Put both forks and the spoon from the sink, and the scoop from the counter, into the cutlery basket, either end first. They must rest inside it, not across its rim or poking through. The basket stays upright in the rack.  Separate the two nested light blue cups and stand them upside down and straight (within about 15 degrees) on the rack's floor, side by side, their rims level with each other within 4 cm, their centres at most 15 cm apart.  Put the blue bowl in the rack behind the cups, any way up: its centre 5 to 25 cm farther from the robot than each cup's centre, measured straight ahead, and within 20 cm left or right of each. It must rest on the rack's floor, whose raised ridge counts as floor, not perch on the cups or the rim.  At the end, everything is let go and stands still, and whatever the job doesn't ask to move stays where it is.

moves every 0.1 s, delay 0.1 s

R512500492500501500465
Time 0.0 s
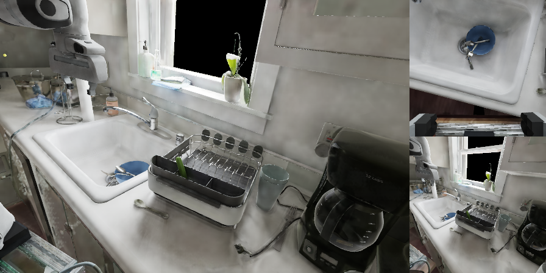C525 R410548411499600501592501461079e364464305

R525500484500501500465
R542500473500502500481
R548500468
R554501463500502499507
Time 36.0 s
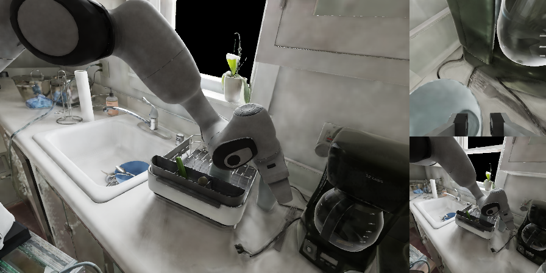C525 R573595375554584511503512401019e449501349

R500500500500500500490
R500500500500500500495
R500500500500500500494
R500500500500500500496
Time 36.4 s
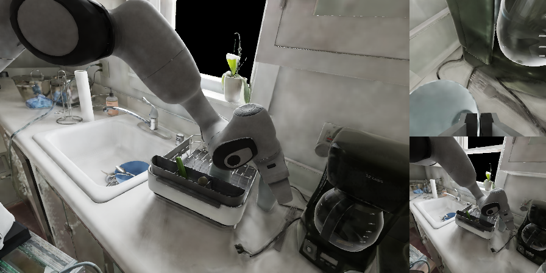C525 R573595375554583511503512401003e449501349

hold
hold
R500500500500500500504
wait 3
R500486500
R500472500
R496459499500500497500
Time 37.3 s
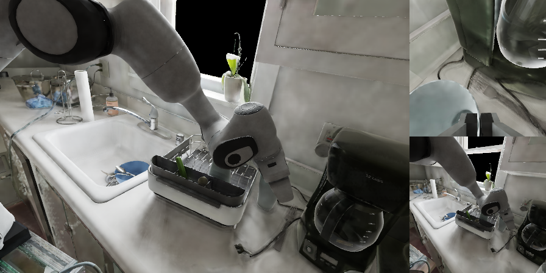C525 R573592375554583511503512401003e448500349

R491457499500500494500
R482454496501501486500
R475448495501501480500
R468464470499504492500
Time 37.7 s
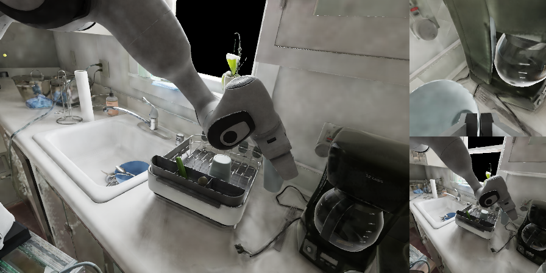C525 R570571374566574512504512401003e440488348

R468485447498507508500
R476494430498509517500
R477494434498508517500
R474501441499508519500
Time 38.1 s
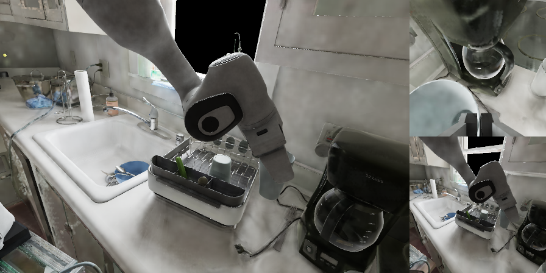C525 R558564351559581503492509401003e429476342

R475502439499508519500
R473507438501509523500
R471513441504510527500
R467524452509510532500
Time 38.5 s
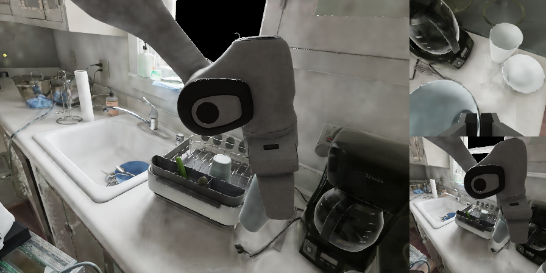C525 R544568322524597498473504404003e426473334

R465532456513511535500
R465542467517511537500
R467544474518511537500
R469544481518511536500
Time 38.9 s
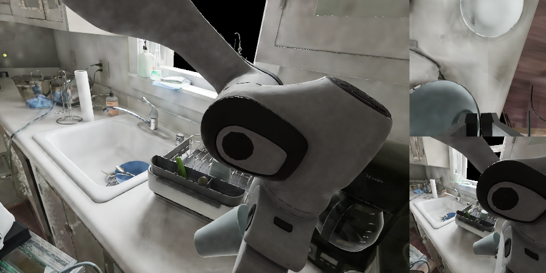C525 R529581308479596517456506410003e434481326

R471541482518511535500
R478536485515508527500
R485532488511506520500
R494528496505503511500
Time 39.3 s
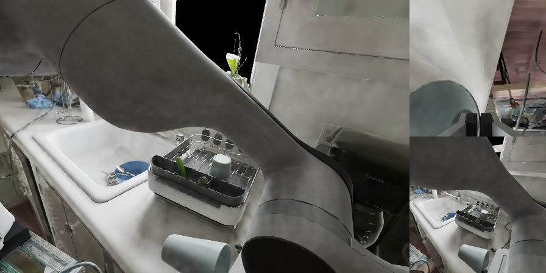C525 R516599301444571543442503419003e449504315

R498527500502501505500
R501527500
R500525500
R502518499
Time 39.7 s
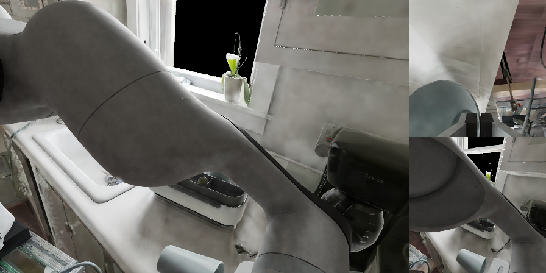C525 R514610301439565546440501420003e452515313

R502513499
R502505499
R501502499
R501502500
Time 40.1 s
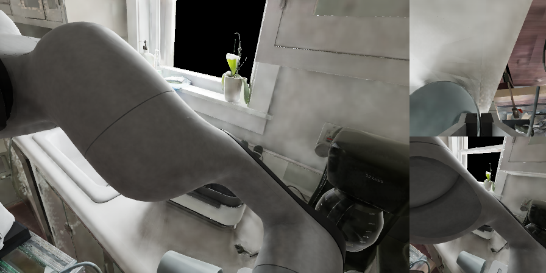C525 R515614301439565546440501420003e453518312

R501502500
hold
hold
R501502499
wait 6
R500501500500500500540
R500501500500500500540
R509491495499499499540
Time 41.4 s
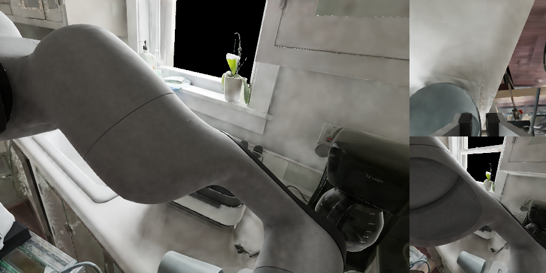C525 R515615300440565546440501420024e453518312

R518480490497498498540
R513462491489493492529
R502454496482489487515
R488454509478488483500
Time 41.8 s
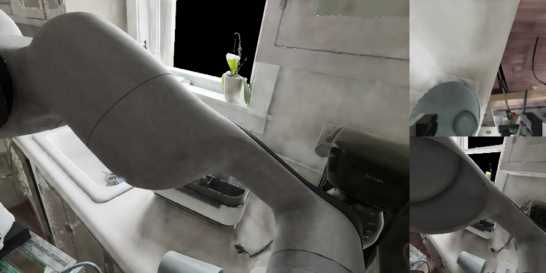C525 R521604296445578530447495415078e451511316

R485473512487493488500
R481483509487494486500
R479490511486496481500
R479487518490497484500
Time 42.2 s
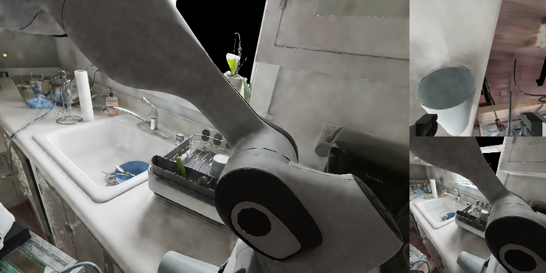C525 R517594300464593506453488413078e439486327

R470496527492498483500
R473508521491500477500
R462508535490500470500
R458506540492500473500
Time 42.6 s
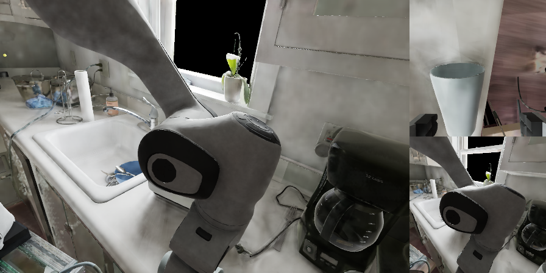C525 R508594310489599496451491413078e425472333

R466508531492500475500
R473508522493501479500
R477505520494501484500
R486501511497500491500
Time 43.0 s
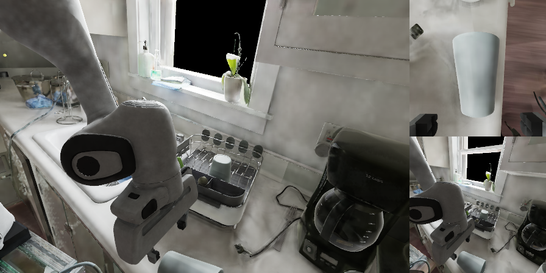C525 R494598325525596485449500414078e413465339

R496499502498500497500
R498500498
R498499499
hold
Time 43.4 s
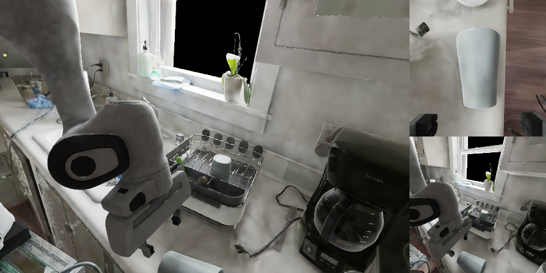C525 R494597325528594483449500414078e413465342

R498499500
R498499500
R498500500
R498500500
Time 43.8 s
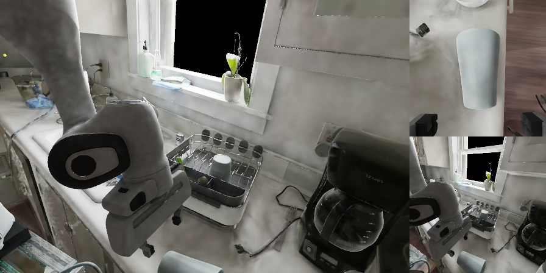C525 R494597325528594483449499414078e413465342

R498500500
hold
hold
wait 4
R503512498
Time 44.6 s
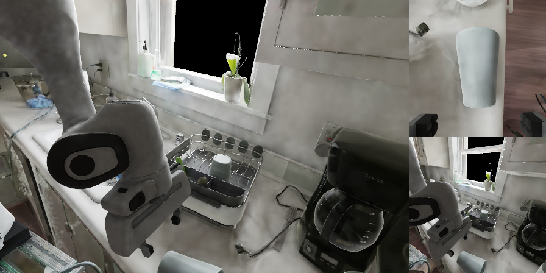C525 R493597325528595483449499414078e415466342

R507524495500499500500
R511533494
R512533495
R510526497501499499500
